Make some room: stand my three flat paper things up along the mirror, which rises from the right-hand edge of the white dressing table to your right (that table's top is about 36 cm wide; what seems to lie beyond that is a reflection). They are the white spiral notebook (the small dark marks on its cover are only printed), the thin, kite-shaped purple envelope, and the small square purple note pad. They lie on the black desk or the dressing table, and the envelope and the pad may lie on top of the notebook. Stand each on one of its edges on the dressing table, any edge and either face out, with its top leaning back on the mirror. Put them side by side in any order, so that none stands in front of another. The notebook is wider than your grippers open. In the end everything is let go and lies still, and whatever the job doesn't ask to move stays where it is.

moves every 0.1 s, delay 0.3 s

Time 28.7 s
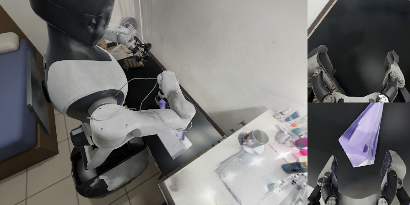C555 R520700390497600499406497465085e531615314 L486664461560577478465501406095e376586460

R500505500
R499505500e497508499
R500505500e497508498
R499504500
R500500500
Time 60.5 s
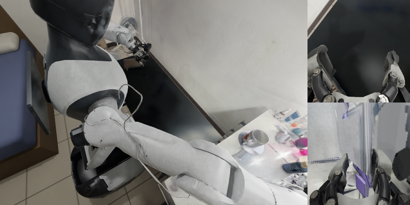C555 R633651229553585506549476416042e530577258 L486664461560577478465501406095e376586460

R479487499501506496500e472462483
R476488508503512491500
R471492523505519485514
R470496530505525481514
R465502537506526481517
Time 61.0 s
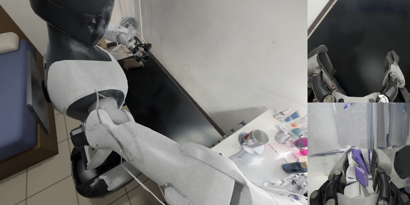C555 R625646226557582502542473413042e522564252 L486664461560577478465501406095e376586460

R466502537505526481511
R466503538506526481515
R468504540506526480510e496534467
R469505540506526480515e504563459
R470506542508525480510
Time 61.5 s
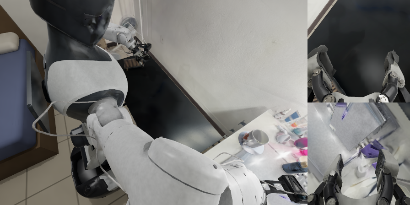C555 R610643238577557472485474405066e509551248 L486664461560577478465501406095e376586460

R473504536507524482513e526562494
R470505531505525483508e550504550
R475505520502519489505e542488550
R483504514497510495500e528490537
R495506508497500501500
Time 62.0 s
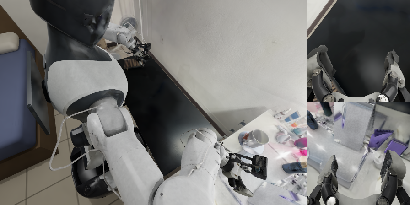C555 R599643253576536445443496418086e513570238 L486664461560577478465501406095e376586460

R499502501
hold
hold
hold
hold
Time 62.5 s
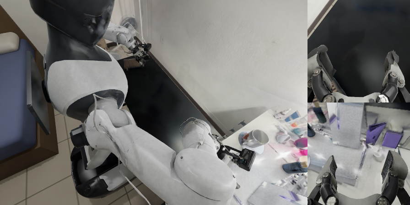C555 R593644257571530436433500426089e522567250 L486664461560577478465501406095e376586460

hold
hold
hold
hold
hold
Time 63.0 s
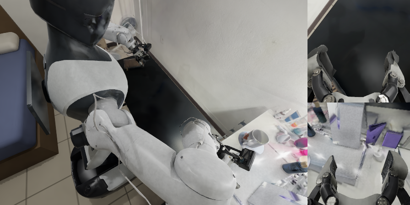C555 R593644257571530436433500426089e522567250 L486664461560577478465501406095e376586460

hold
hold
hold
hold
hold
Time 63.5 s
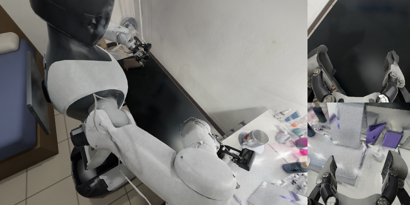C555 R593644257571530436433500426089e522567250 L486664461560577478465501406095e376586460

done
